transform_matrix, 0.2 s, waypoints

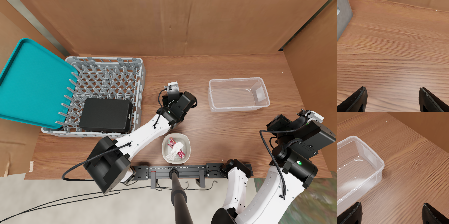R 195 -426 265, 61 -56 -57, -67 -74 1, 57. L 377 16 166, 81 7 -58, 14 -99 7, 50. Camera 70 36 790, 33 0 -95, -2 -100 -1
right matrix: 0.425 -0.671 0.607 0.195 -0.376 -0.741 -0.556 -0.426 0.823 0.008 -0.568 0.265; gripper: 0.057
left matrix: 0.569 0.144 0.810 0.377 0.143 -0.987 0.075 0.016 0.810 0.073 -0.582 0.166; gripper: 0.050

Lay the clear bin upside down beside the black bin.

right matrix: 0.431 -0.663 0.612 0.200 -0.390 -0.748 -0.537 -0.429 0.814 -0.008 -0.581 0.262
left matrix: 0.564 0.161 0.810 0.380 0.153 -0.984 0.089 -0.009 0.811 0.074 -0.580 0.167
